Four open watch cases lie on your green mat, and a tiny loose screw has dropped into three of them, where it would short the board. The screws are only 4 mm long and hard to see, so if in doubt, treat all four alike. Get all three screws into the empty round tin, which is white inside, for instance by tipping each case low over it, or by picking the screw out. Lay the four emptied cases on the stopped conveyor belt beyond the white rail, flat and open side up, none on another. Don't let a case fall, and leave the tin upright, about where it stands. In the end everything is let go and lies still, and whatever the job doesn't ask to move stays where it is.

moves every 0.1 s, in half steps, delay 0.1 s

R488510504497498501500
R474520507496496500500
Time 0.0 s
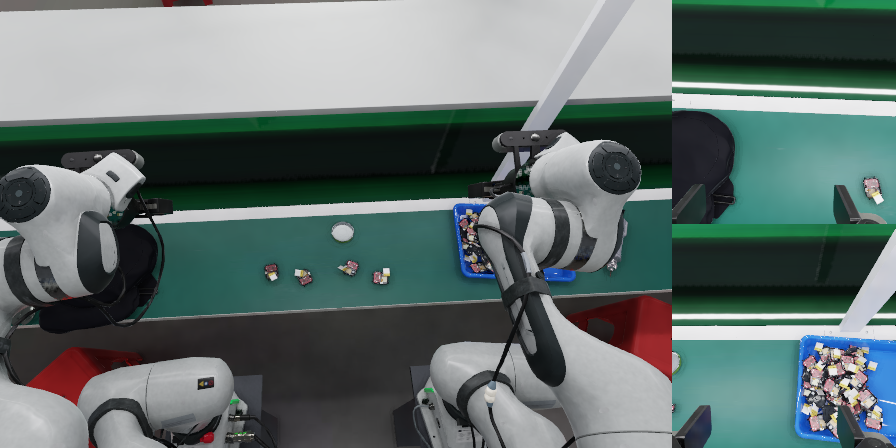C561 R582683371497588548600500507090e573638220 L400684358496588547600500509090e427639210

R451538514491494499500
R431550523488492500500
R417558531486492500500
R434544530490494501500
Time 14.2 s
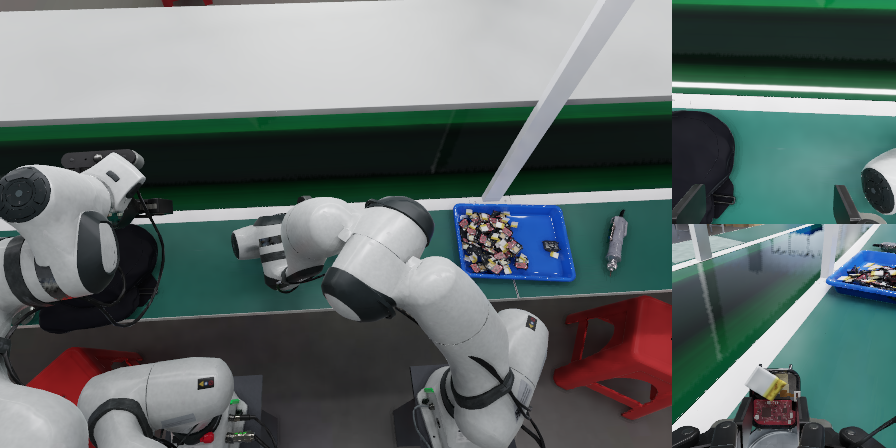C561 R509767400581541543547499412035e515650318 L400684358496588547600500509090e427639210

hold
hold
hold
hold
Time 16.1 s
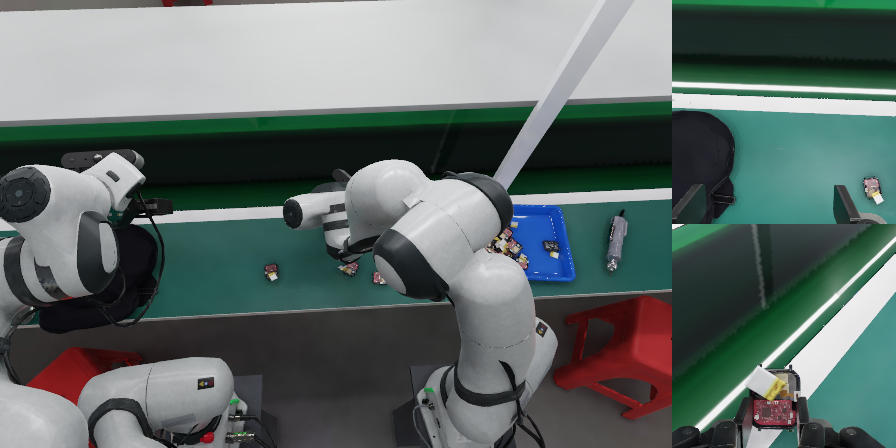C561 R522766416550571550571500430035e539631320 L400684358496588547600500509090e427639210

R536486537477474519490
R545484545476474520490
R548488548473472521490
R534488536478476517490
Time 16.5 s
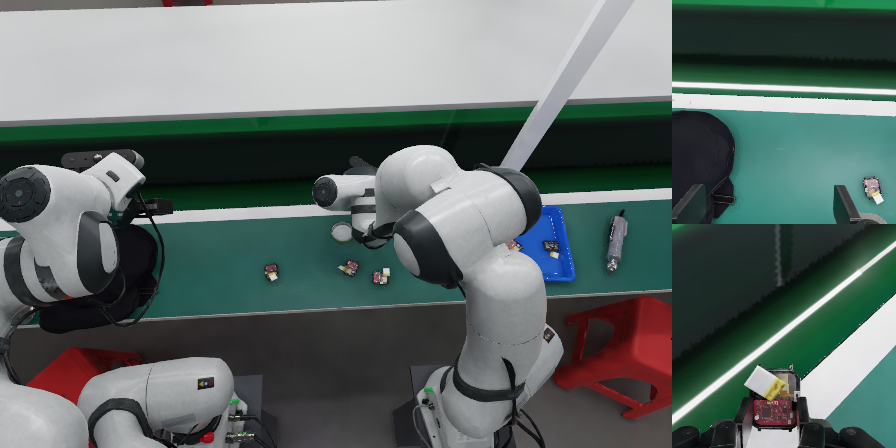C561 R529767423536581546580499440035e547630324 L400684358496588547600500509090e427639210

R540502541477476519490
R536512541475476517490
R528520539475478517490
R522530540478480517490
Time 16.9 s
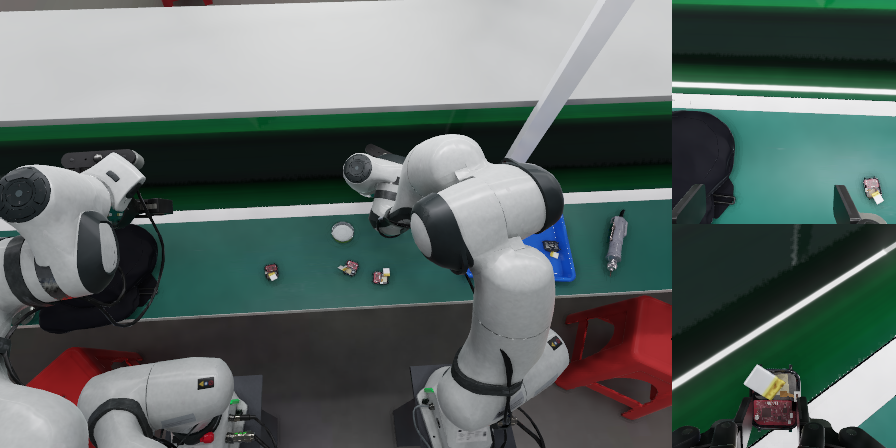C561 R536768429525589539587498450035e554630328 L400684358496588547600500509090e427639210

R515536540482482514490
R507538542483484513490
R500534542486486510490
R495528542489488510490
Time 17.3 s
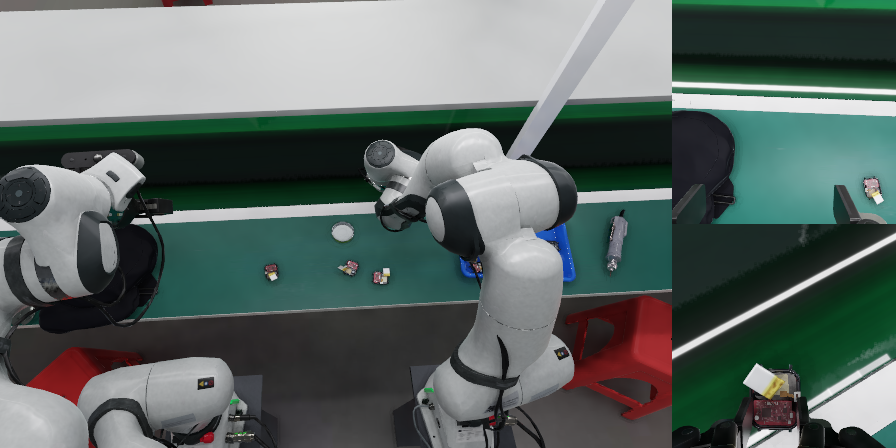C561 R541772431518593532590497457035e560632332 L400684358496588547600500509090e427639210

R493522538492490509490
R492518535495492508490
R494518532495494508490
R494518532495494508490
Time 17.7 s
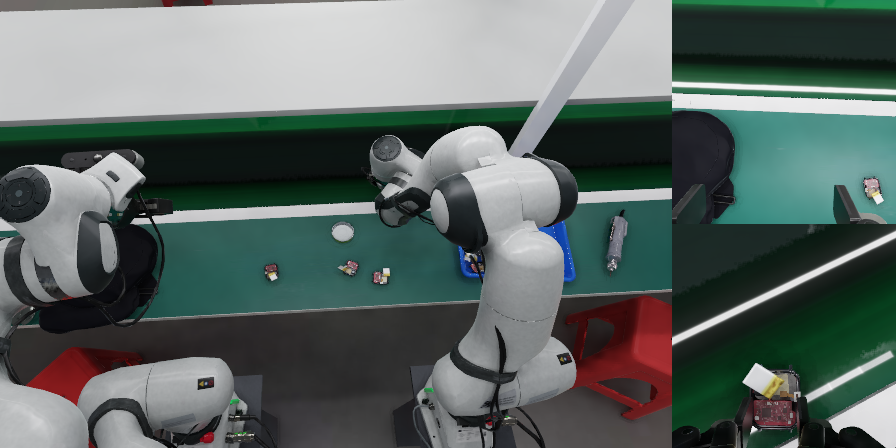C561 R542775433515594529592497461035e562634336 L400684358496588547600500509090e427639210

R494518532495494508490
R494514529496494507490
R492510528496496507490
R491508525499498506490
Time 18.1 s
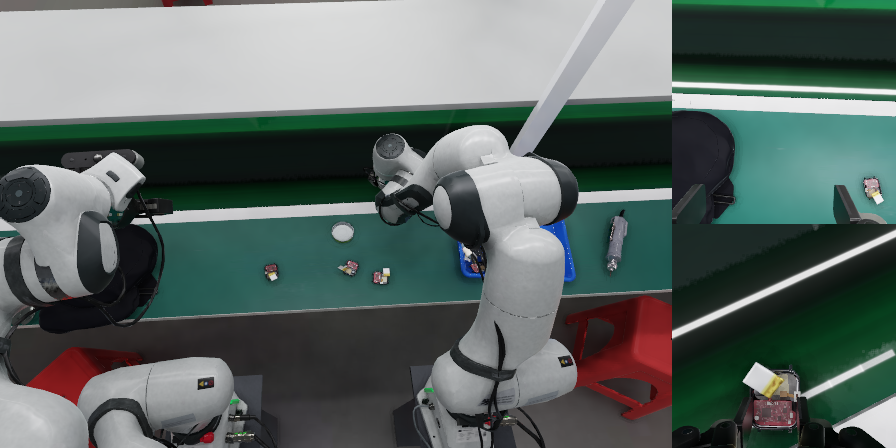C561 R542777434513595528593498463035e563635337 L400684358496588547600500509090e427639210

R491508525499500506490
R490508524
R490508524
R492506521
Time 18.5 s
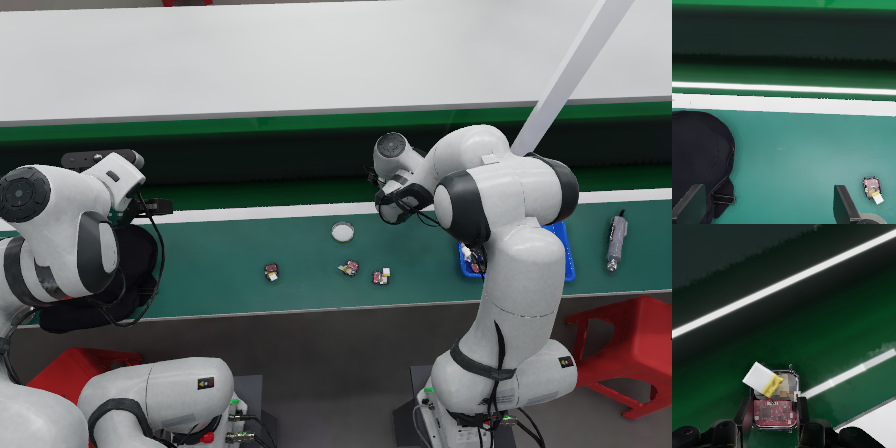C561 R542777435512595528593499463035e564636338 L400684358496588547600500509090e427639210

R493506515
R495506508
R495504504
R496504502
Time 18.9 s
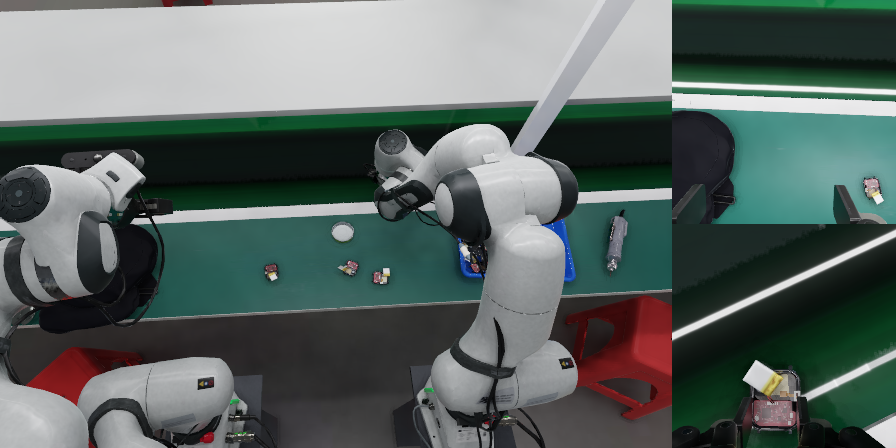C561 R542777437511595528593500463035e564637339 L400684358496588547600500509090e427639210

R496504502
R497502501
R501498498
R501498498500498500514
hold
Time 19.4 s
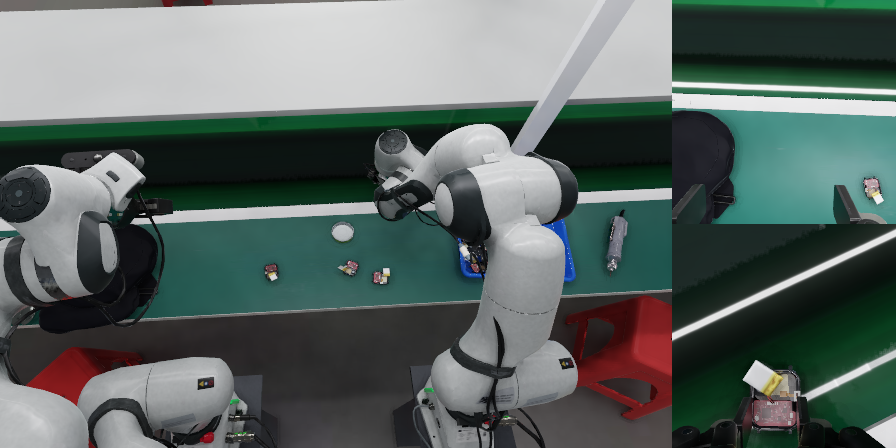C561 R542777437511596527593500463035e564637339 L400684358496588547600500509090e427639210

R501496498500498500513
R501496498500500500508
R502490489509500496513
R504484479521500492513
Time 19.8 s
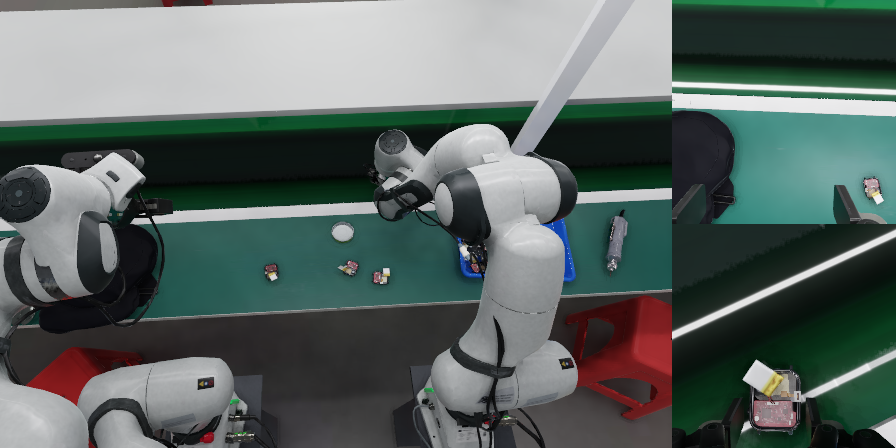C561 R541778437511595528593500463049e562637339 L400684358496588547600500509090e427639210

R506464464536500484513
R505452447541502483500
R499446441533504488500
R493418428531504491500
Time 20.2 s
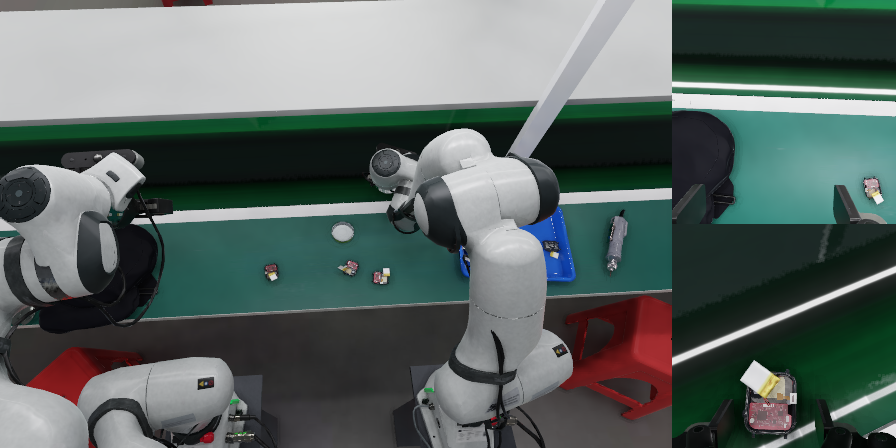C561 R542776435518587545594498465062e553636334 L400684358496588547600500509090e427639210

R490398418531504491500
R483408402524506496500
R478426387514508500500
R476446379509508501500
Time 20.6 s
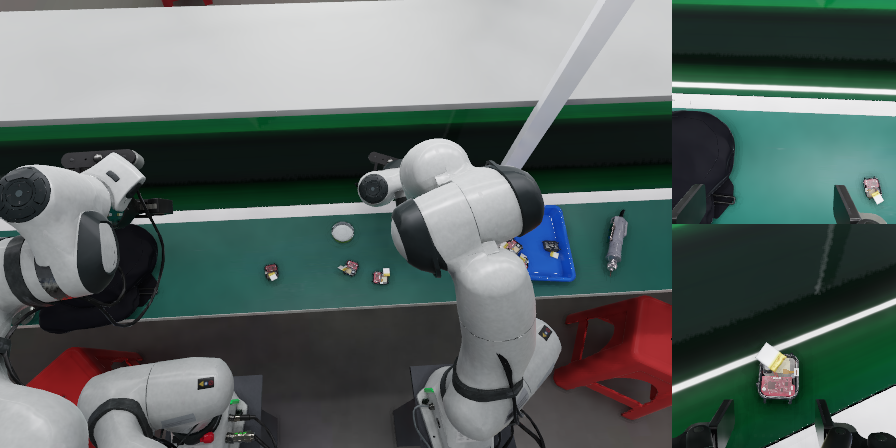C561 R537767427522580555594498465062e546630324 L400684358496588547600500509090e427639210

R478460376506506501500
R477468378503506502500
R474472378503506502500
R482472400505506503500
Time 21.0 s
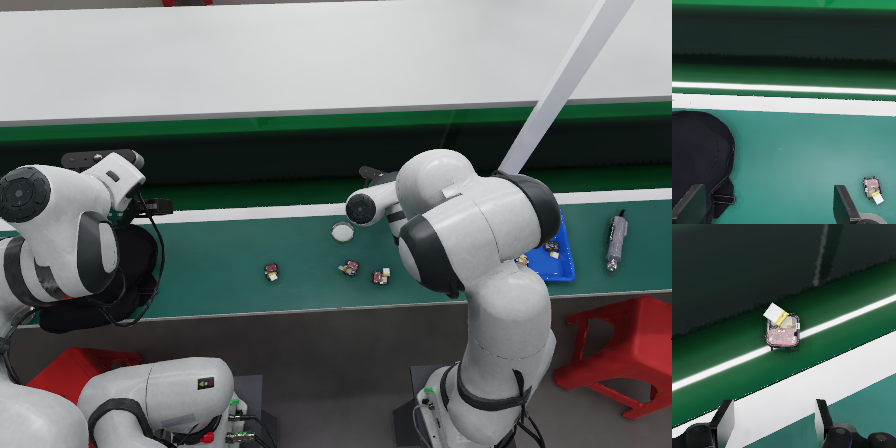C561 R531766413524580556593497464062e547625316 L400684358496588547600500509090e427639210

R482472400505506503500
R481474399505506503500
R476474391506506501500
R482474404505506503500
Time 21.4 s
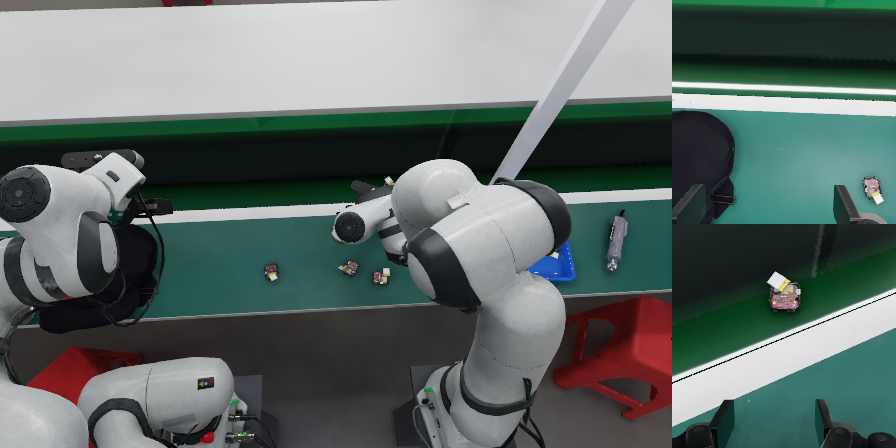C561 R526766402525579556593497463062e548622310 L400684358496588547600500509090e427639210

R480474400507506504500
R481474399507508504500
R479474390505508503500
R484474405505508503500
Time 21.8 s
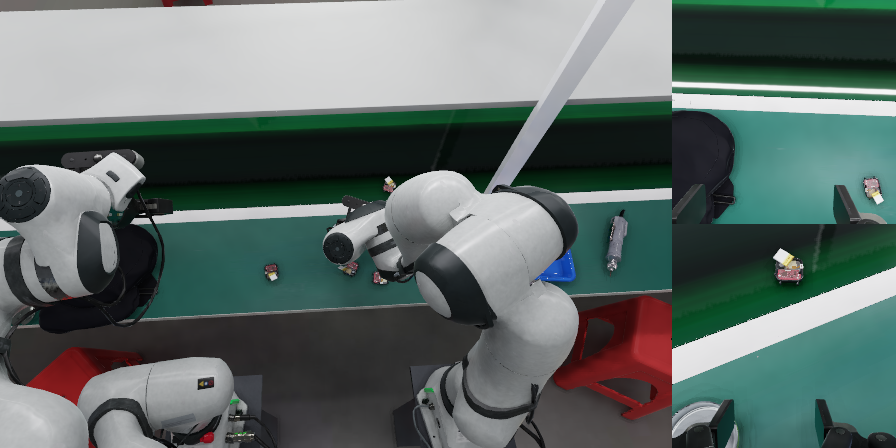C561 R520765391525578557593497463062e549620306 L400684358496588547600500509090e427639210

R483478402505508503500
R483484402505508503500
R482488400505508503500
R488486410505506503500
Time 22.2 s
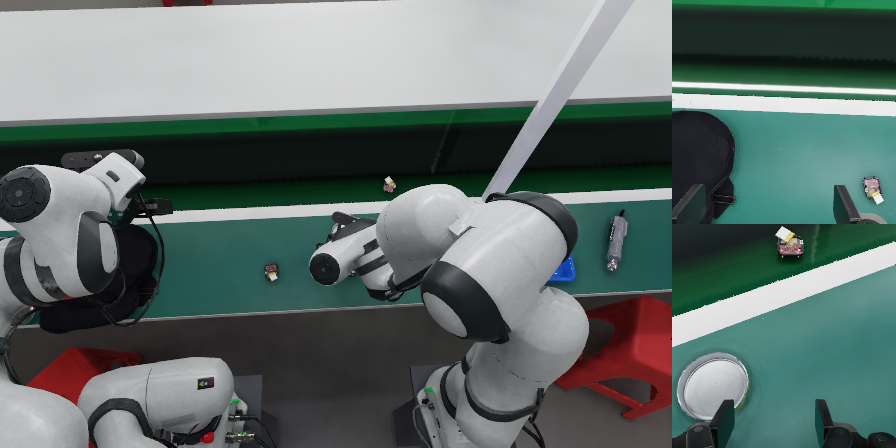C561 R514766380526578557592497462062e548619302 L400684358496588547600500509090e427639210

R492490422507506504500
R501492434506506506500
R504492444506508506500
R509494451505508503500
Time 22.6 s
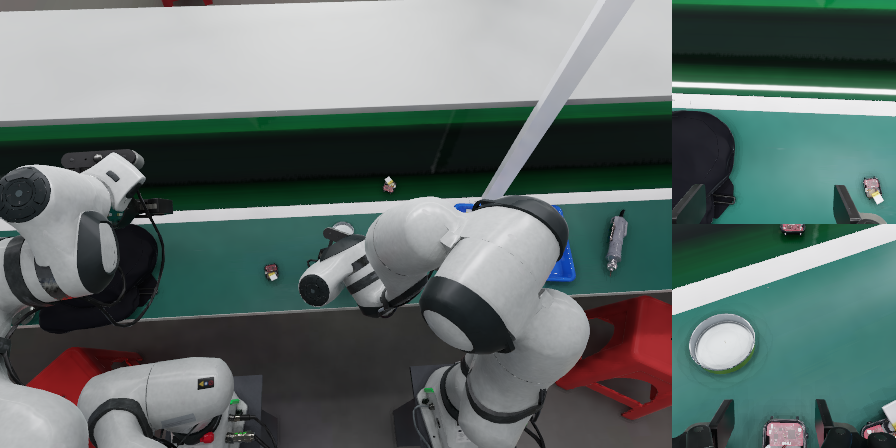C561 R510768371526578558592497462062e547619300 L400684358496588547600500509090e427639210

R510492457505506503500
R510494461505506503500
R510494464505506503500
R513494468505506503500
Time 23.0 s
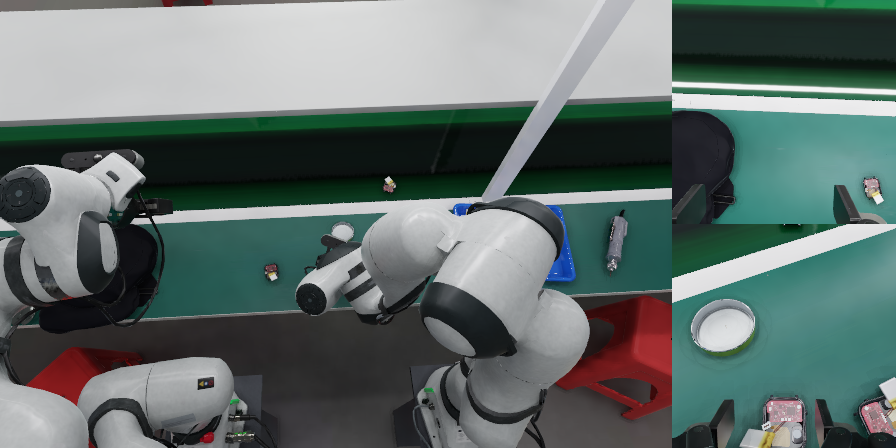C561 R509769368526577558592498462062e546619299 L400684358496588547600500509090e427639210

R513498471503506502500
R513502471503506502500
R516502475504506500500
R516502477504506500500
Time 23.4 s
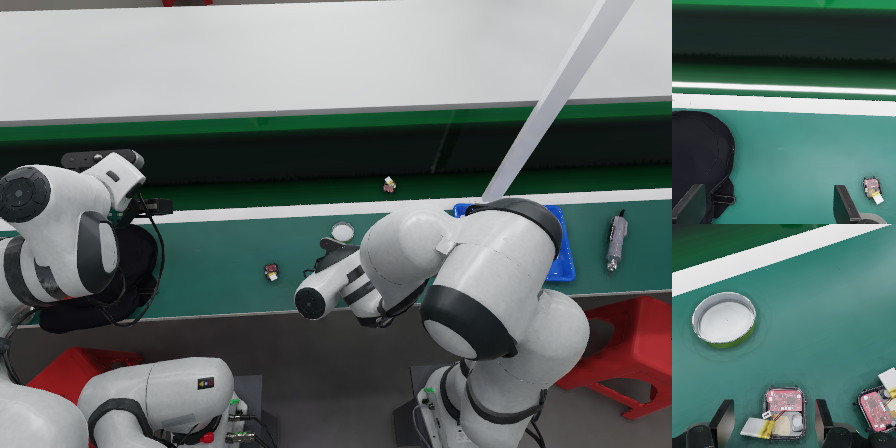C561 R508769366525578558592498462062e546619298 L400684358496588547600500509090e427639210

R517500480504506500500
R518498483503506502500
R517498484503506502500
R517498484505506503500
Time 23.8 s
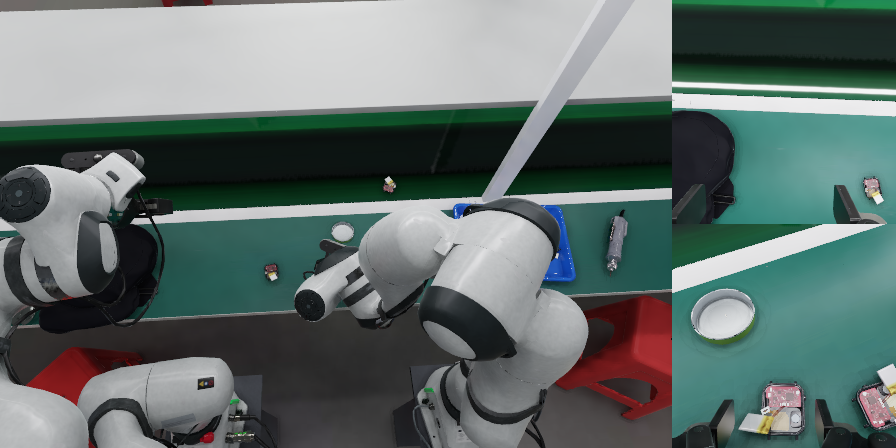C561 R508770365526577558592498461062e545619298 L400684358496588547600500509090e427639210

R514496485504506500500
R511494490
R505492496
R503492499
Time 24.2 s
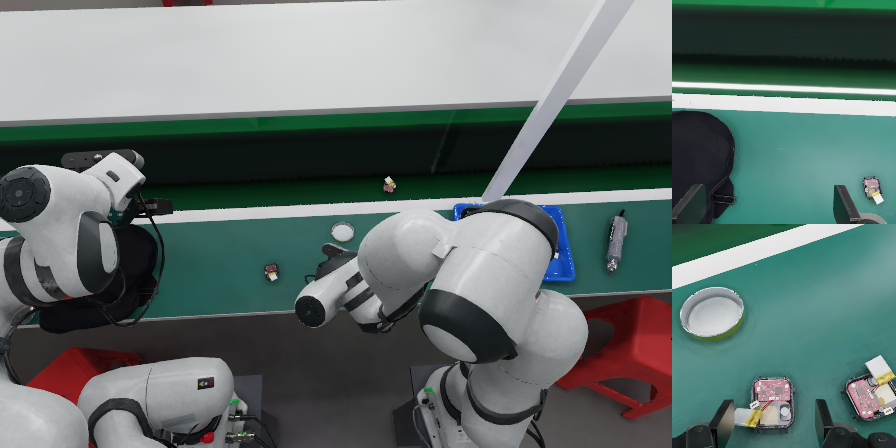C561 R510770363527576559591499459062e545619298 L400684358496588547600500509090e427639210

R503492502
R502492501
R500492500
R498492499
